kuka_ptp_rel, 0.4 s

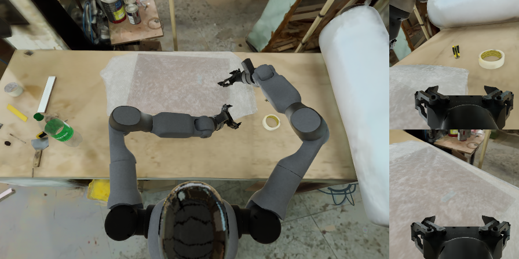R joints -136 -61 72 58 103 -19 -32, 757 -172 149, 50 50 -70, 70 -71 0, 102. L joints 153 77 -94 -93 -93 11 -23, 547 -247 99, 52 -68 -51, -85 -46 -25, 102. Camera 18 4 1076, 40 -1 -92, 1 -100 1

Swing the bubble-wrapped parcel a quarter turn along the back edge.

R: PTP_REL {A1 1.22, A2 1.00, A3 -0.27, A4 1.17, A5 -0.31, A6 -0.32, A7 -0.25}
L: PTP_REL {A1 -0.65, A2 -1.07, A3 -0.11, A4 -1.70, A5 -0.23, A6 0.22, A7 -0.48}
L: GRIP(101.5)
